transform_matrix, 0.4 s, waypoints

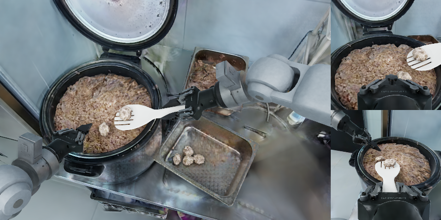R 446 29 355, 10 78 -61, 99 -12 1, 33. L 438 254 301, 78 -33 -54, -39 -92 0, 0. Camera 95 34 951, 51 -1 -86, -2 -100 0
right matrix: 0.064 0.993 0.101 0.446 0.612 -0.119 0.782 0.029 0.788 0.012 -0.615 0.355; gripper: 0.033
left matrix: 0.495 -0.389 0.777 0.438 -0.208 -0.921 -0.329 0.254 0.844 0.001 -0.537 0.301; gripper: 0.000

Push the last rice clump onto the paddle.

right matrix: 0.053 0.995 0.089 0.435 0.664 -0.102 0.741 0.046 0.746 0.020 -0.665 0.335; gripper: 0.000
left matrix: 0.507 -0.344 0.790 0.443 -0.183 -0.939 -0.292 0.251 0.842 0.004 -0.539 0.267
